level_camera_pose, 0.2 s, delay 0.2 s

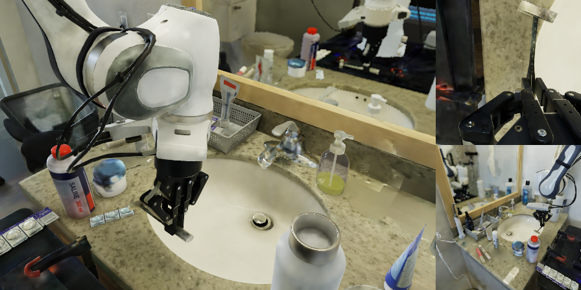R -75 442 402, -12 98 -14, 63 19 75, 14. Camera 523, 0 57 82, 100 0 0
R481610350488598486563519575014

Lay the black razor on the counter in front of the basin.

R468622345490598485556518581000
